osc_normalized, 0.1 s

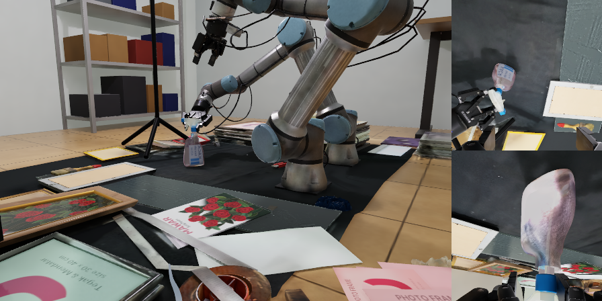R 515 189 161, -30 81 -51, -92 -38 -7, 46. L 371 289 411, 47 2 -88, -3 100 1, 88. Camera -374 1227 327, 56 -81 -19, -82 -57 0

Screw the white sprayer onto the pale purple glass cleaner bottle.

[-0.001, -0.005, 0.002, 0.001, -0.005, -0.113, 0.88, 0.000, 0.000, 0.000, 0.000, 0.000, 0.000, -1.00]
